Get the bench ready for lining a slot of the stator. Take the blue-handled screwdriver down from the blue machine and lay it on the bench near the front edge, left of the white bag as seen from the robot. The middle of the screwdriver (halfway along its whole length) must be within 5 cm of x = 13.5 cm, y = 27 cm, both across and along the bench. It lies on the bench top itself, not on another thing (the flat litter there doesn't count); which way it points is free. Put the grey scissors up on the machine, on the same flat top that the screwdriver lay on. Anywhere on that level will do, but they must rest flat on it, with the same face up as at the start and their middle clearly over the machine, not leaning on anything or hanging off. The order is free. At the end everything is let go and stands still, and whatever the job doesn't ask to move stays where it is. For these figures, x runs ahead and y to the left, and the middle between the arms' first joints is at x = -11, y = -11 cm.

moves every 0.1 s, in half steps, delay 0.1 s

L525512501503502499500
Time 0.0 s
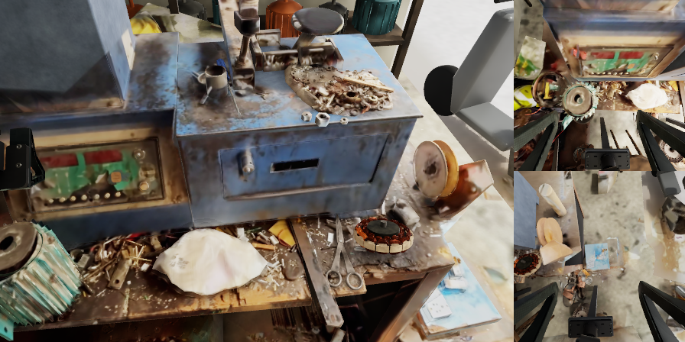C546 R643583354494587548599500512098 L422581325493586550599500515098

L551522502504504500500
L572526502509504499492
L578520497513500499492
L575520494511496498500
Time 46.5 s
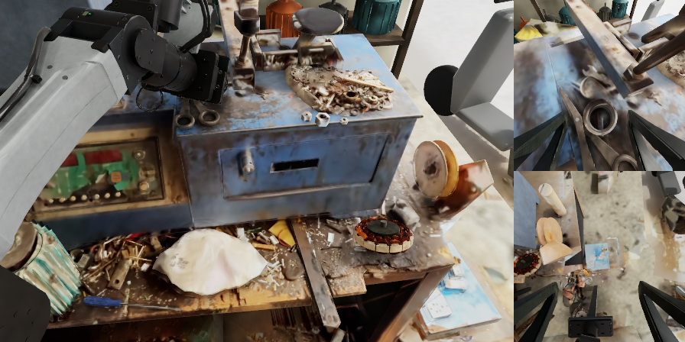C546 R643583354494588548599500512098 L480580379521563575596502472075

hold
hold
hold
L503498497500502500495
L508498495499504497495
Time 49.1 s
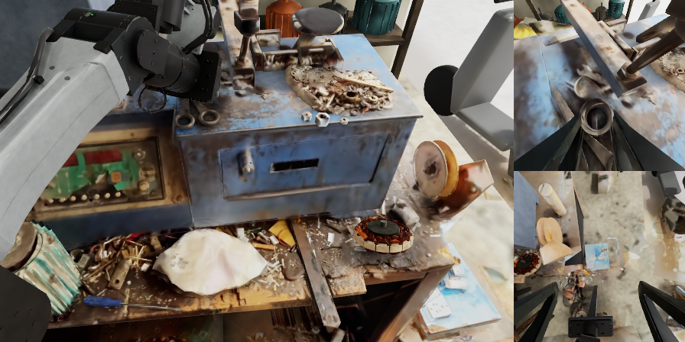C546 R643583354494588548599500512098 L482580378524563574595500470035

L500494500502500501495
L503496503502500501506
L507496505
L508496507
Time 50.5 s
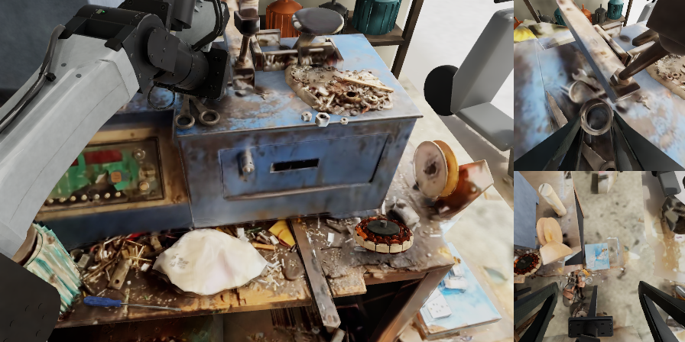C546 R643583354494588548599500512098 L484580379523563574595500470034

L497500503
hold
hold
hold
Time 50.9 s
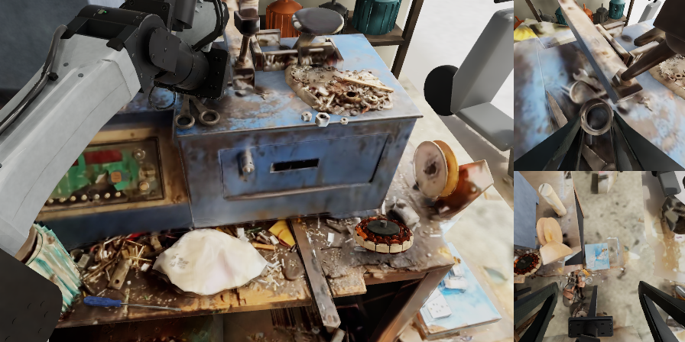C546 R643583354494588548599500512098 L484580380523563574596500471034

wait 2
L499500502500500500522
L499500502500500500522
L499502502499500502513
L500506500
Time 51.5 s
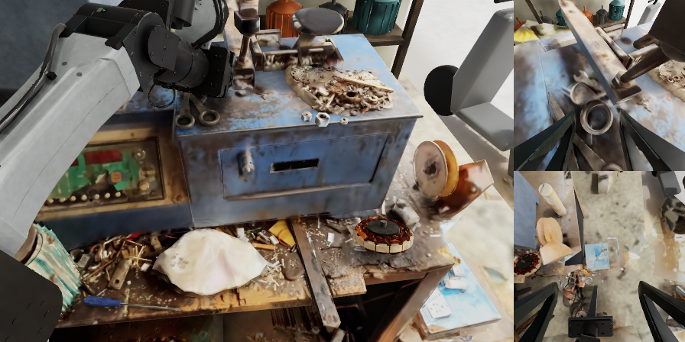C546 R643583354494588548599500512098 L484579380523562575596500471055

L500506500
L500506500
L495472485507500498500
L490436470515500495500
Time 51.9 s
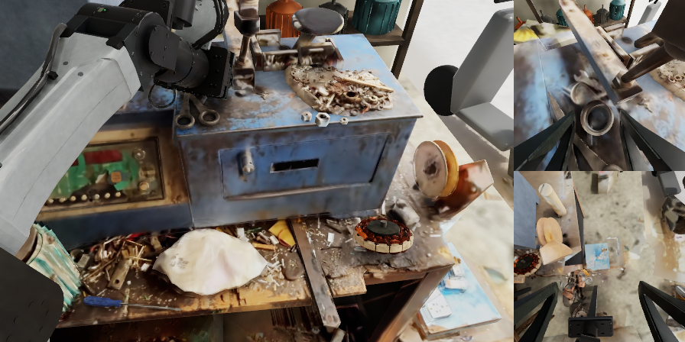C546 R643583354494588548599500512098 L484579380522563575596500471056

L484404453522500493500
L480374439527500491500
L476394427519500494507
L476430427508500497507
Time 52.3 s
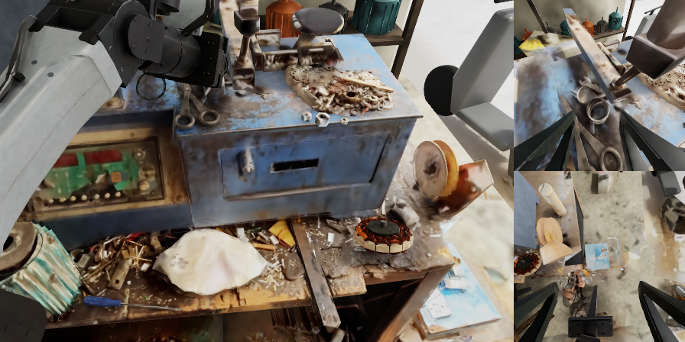C546 R643583354494588548599500512098 L482569375524556579596500471057

L479460436500500500500
L487474456
L488474463503500499508
L488472463503500499508
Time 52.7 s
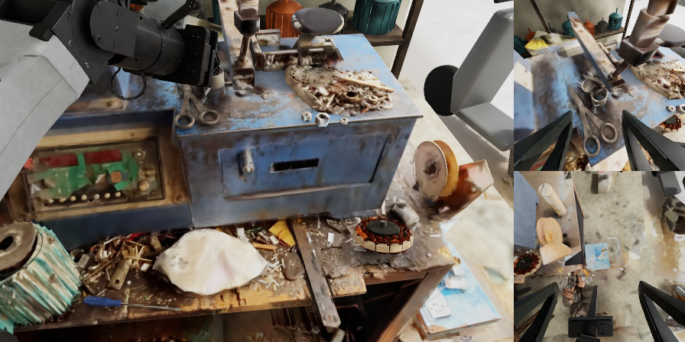C546 R643583354494588548599500512098 L480565368523558578596500471066

L488470459
L489468462504500500500
L488470463
L489474466503502499500
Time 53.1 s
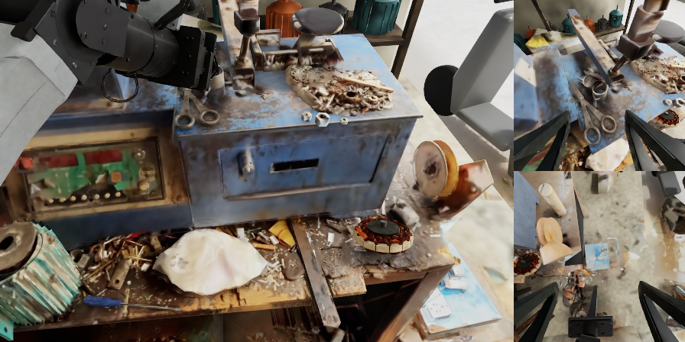C546 R643583354494588548599500512098 L478564364522559577596501472069

L491474467
L491474467503502499500
L494472472
L496470477507502498500
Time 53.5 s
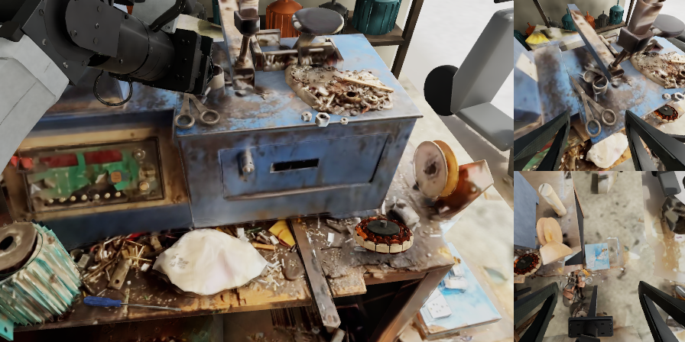C546 R643583354494588548599500512098 L477564361522561576596501472069

L497472480508502497500
L496474481507502498500
L496474481507502498500
L496476481505502498500
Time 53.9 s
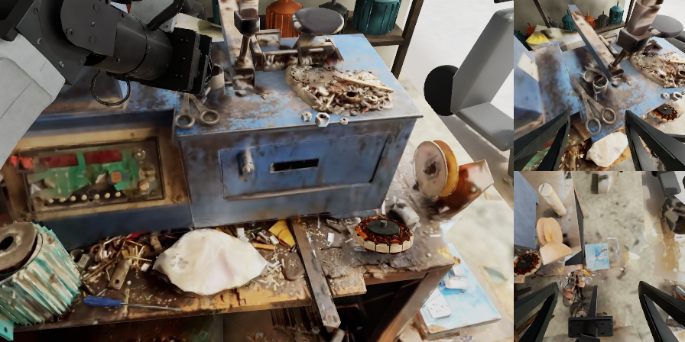C546 R643583354494588548599500512098 L477563361522561576596501472069

L497480484
L500488489
L501496496
hold
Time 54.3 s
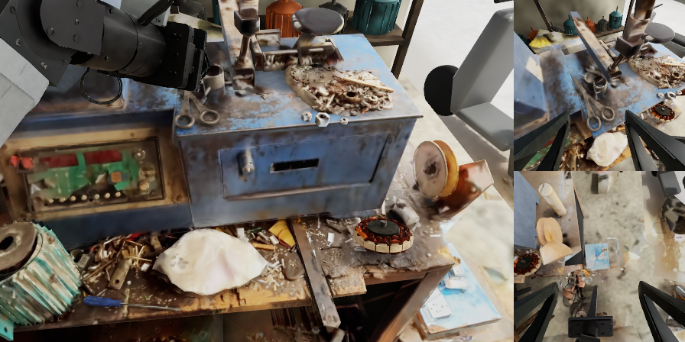C546 R643583354494588548599500512098 L476560359522559578596501472069

hold
hold
hold
hold
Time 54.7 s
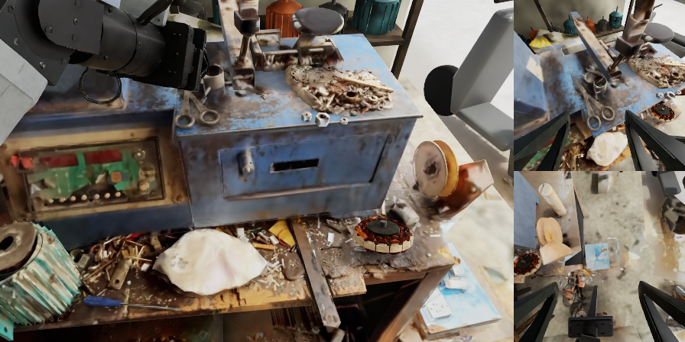C546 R643583354494588548599500512098 L476560359523559578596501472069

L501504503
L501504503
L501504503
L501504503
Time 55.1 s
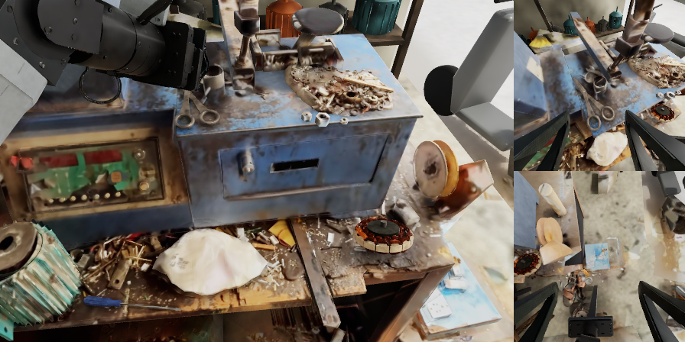C546 R643583354494588548599500512098 L476560359523559578596501472069

L501504503
L501504503
L501504503
L501504503
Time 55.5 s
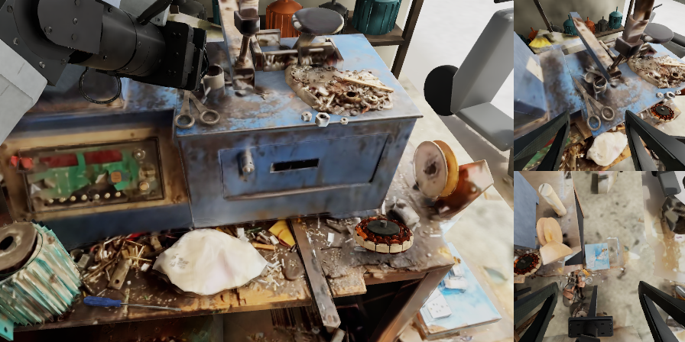C546 R643583354494588548599500512098 L476560359523559578596501472069

L501504503
hold
L501504503
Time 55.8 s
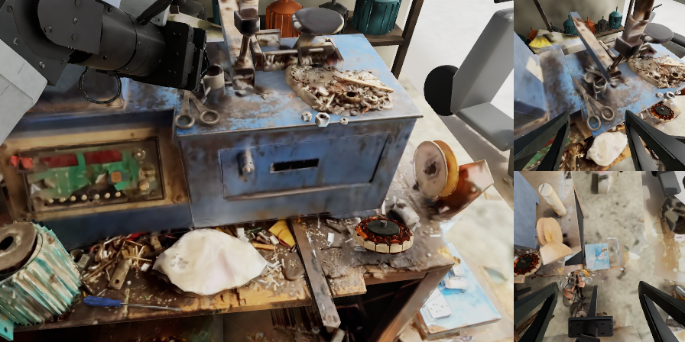C546 R643583354494588548599500512098 L476560359523559578596501472069

done
